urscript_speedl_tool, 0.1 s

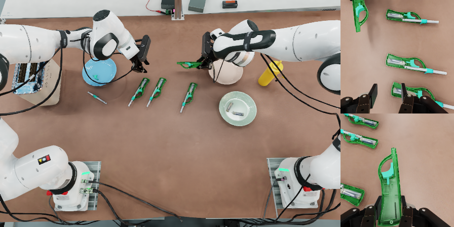R 138 969 617, -53 85 4, 8 0 100, 37. L -146 916 569, 36 93 -6, -21 2 -98, 46. Camera 1050, -2 95 32, 100 2 0

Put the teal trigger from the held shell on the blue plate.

speedl(in_tool([0.000, 0.000, 0.000, 0.00, 0.00, 0.00]), a=5) # right
rq_move(254) # right
speedl(in_tool([0.105, -0.043, 0.034, 0.06, 0.03, -0.12]), a=5) # left
rq_move(122) # left
